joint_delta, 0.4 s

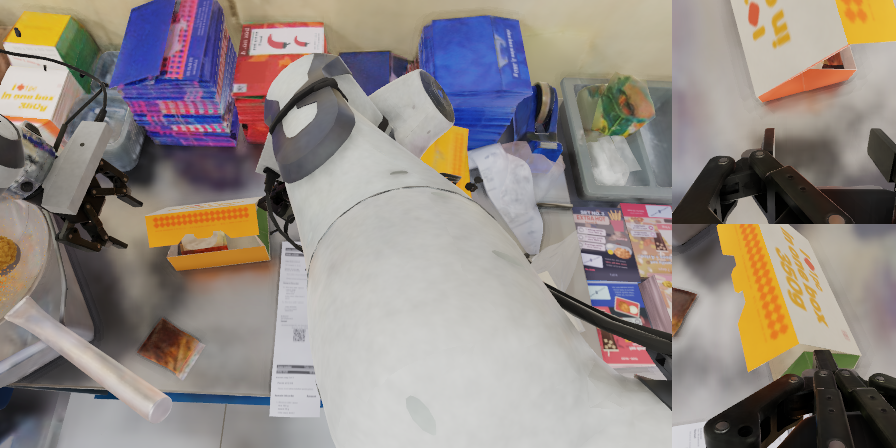R joints -95 -34 124 -121 91 122 71, 467 124 119, -5 66 -75, 98 -11 -17, 0. L joints -27 10 42 -140 -40 130 -38, 435 358 84, -3 -41 -91, -99 11 -1, 72. Camera 152 3 753, 41 1 -91, 4 -100 1

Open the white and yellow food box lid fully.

R462457511548470461538499 L508507509518517481496499
